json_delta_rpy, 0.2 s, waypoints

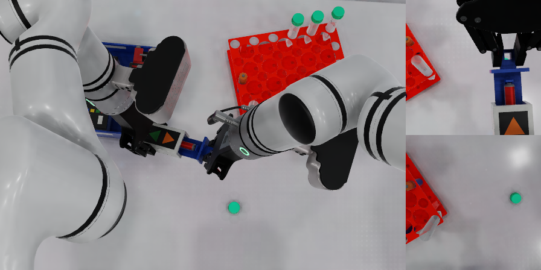R 350 16 200, 9 30 -95, -94 35 3, 16. L 382 105 173, -12 -26 -96, -93 37 2, 38. Camera 172 31 932, 27 0 -96, 0 -100 0

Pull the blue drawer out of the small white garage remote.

{"right": {"position": {"x": -3.4, "y": -12.3, "z": 4.1}, "rotation": {"roll": -0.2, "pitch": 0.0, "yaw": -0.1}, "grip": 0.00}, "left": {"grip": 0.00}}
